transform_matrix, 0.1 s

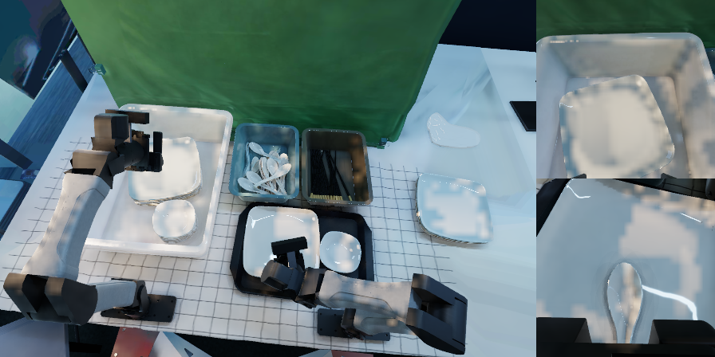R 125 -113 28, 62 16 -77, 27 -96 1, 13. L 338 298 252, 72 0 -70, -2 -100 -1, 73. Camera -112 -47 966, 51 2 -86, 7 -100 3
right matrix: 0.736 0.272 0.619 0.125 0.218 -0.962 0.164 -0.113 0.640 0.015 -0.768 0.028; gripper: 0.013
left matrix: 0.698 -0.017 0.715 0.338 -0.022 -1.000 -0.003 0.298 0.715 -0.014 -0.699 0.252; gripper: 0.073

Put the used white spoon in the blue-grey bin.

right matrix: 0.742 0.273 0.612 0.126 0.218 -0.962 0.165 -0.114 0.634 0.011 -0.773 0.053; gripper: 0.010
left matrix: 0.700 -0.017 0.714 0.338 -0.022 -1.000 -0.003 0.298 0.714 -0.013 -0.700 0.252
